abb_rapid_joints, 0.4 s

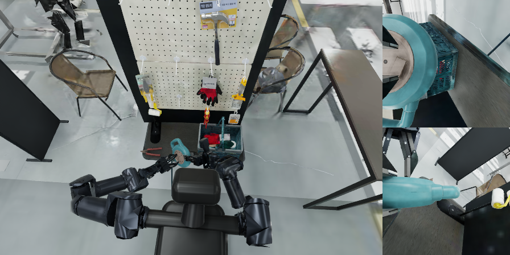R joints -5 -7 21 -118 -32 70 8, 408 48 237, 41 73 -55, 62 -66 -42, 43. L joints -22 66 -70 -111 -148 4 -6, 398 129 196, 61 -68 -41, 79 56 25, 36. Camera -101 -5 1374, 53 3 -85, 6 -100 0
T_ROB_R: MoveAbsJ [-5.3,-7.1,20.7,-118.4,-32.3,70.1,8.2], vmax, fine, tool0;
T_ROB_R: g_MoveTo 42.7;
T_ROB_L: MoveAbsJ [-22.3,65.8,-69.8,-110.8,-147.6,4.1,-5.9], vmax, fine, tool0;
T_ROB_L: g_MoveTo 35.8;

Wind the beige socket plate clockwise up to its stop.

T_ROB_R: g_MoveTo 0.0;
T_ROB_L: MoveAbsJ [-16.0,64.8,-64.6,-113.3,-97.0,6.0,-2.4], vmax, fine, tool0;
T_ROB_L: g_MoveTo 35.9;
